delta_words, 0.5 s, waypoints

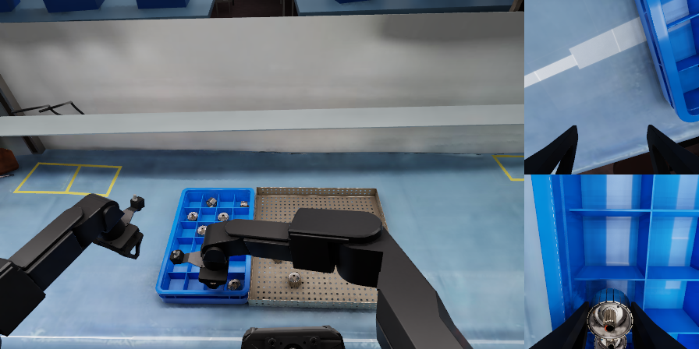R -149 786 447, -17 99 0, 2 0 100, 34. L -367 712 488, 2 100 5, 91 0 -41, 58. Camera 843, -2 68 73, 100 3 0

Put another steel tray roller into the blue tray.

R right 1 down 19 away 1 tipaway 0 close 34 L right 0 open 1
